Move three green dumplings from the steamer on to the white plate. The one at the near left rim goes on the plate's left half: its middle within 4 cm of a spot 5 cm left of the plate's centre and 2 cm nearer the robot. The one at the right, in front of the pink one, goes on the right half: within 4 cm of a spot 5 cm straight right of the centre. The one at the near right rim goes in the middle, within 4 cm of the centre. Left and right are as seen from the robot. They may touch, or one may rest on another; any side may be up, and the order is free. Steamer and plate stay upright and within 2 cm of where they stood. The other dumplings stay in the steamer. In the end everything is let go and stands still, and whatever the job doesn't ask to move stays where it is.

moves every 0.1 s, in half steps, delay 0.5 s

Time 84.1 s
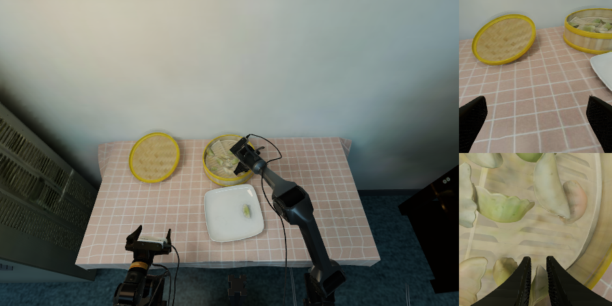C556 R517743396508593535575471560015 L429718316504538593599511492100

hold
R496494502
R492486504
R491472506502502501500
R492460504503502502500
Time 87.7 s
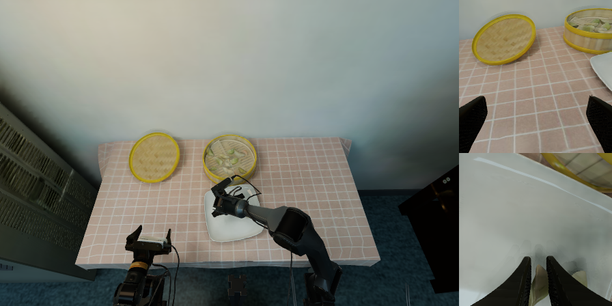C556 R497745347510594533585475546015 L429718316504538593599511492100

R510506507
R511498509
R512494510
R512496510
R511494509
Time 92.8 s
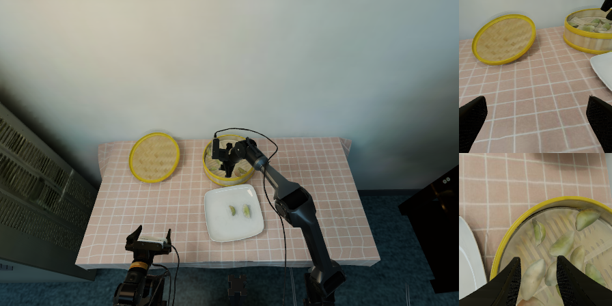C556 R487725388456587523503476597035 L429718316504538593599511492100

R492508502
R493508500
R491506499
R493506500
R493506500
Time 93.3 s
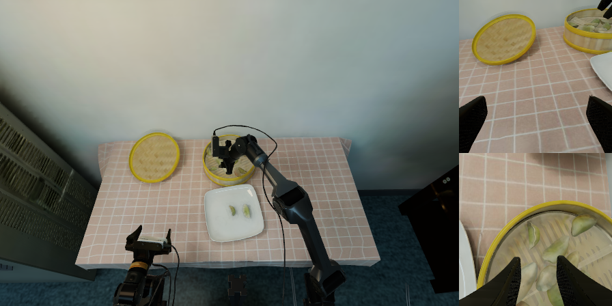C556 R487725390454587520498476597035 L429718316504538593599511492100

R494506498
R496504499
hold
hold
hold
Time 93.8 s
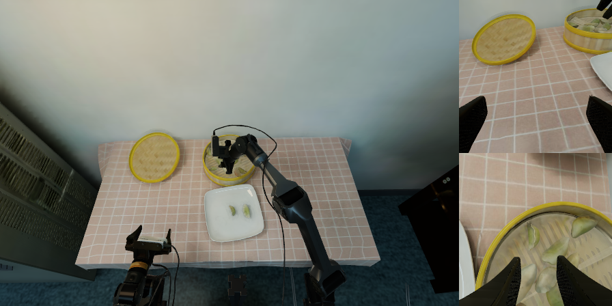C556 R486726390454586519497477597035 L429718316504538593599511492100

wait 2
R496510502498502499500
R492522504498504496500
R485542505494508494500
R482556502494510491500
R481556500494506491500
R479550498494502494500
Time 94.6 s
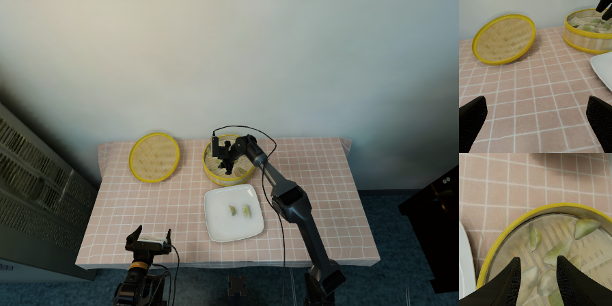C556 R486727390453586519497477597035 L429718316504538593599511492100

R487530498
R488524497
R488522499
R487522498
R491518496
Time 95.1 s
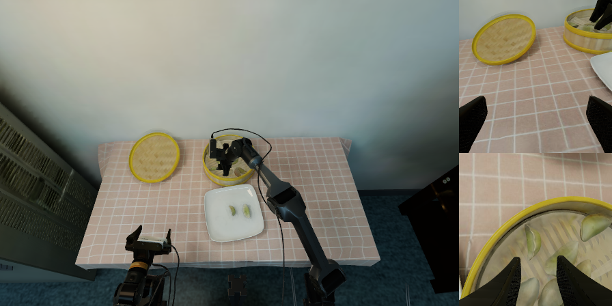C556 R483736393456588519501480598035 L429718316504538593599511492100

R492516494
R493514496
R492516494
R494512494
R493514496
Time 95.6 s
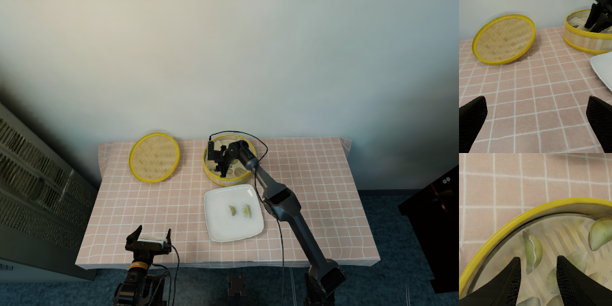C556 R481741394456588518501480598035 L429718316504538593599511492100

R492514497
R494512494
R497508491
R498510492
R498510492
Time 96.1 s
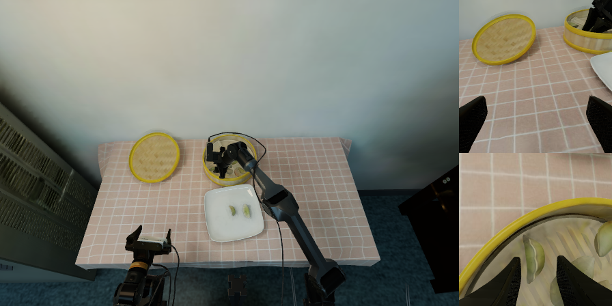C556 R480743394456588518501480598035 L429718316504538593599511492100

R499508490499500494495
R499508490499500494495
R500508493499500497492
R499506494498500499492
R501506498498500499492
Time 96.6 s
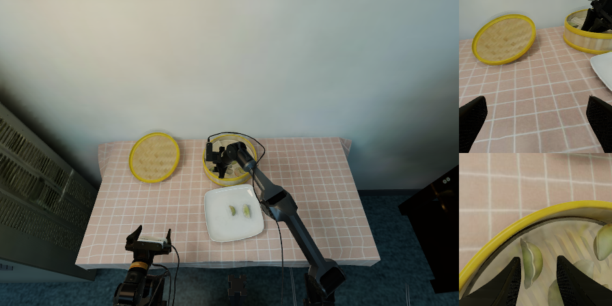C556 R479743395456588519501480598035 L429718316504538593599511492100

R502506501500500500492
R502504501500500500492
R502504501500500500492
R502504501500500500493
R502504501500500500495
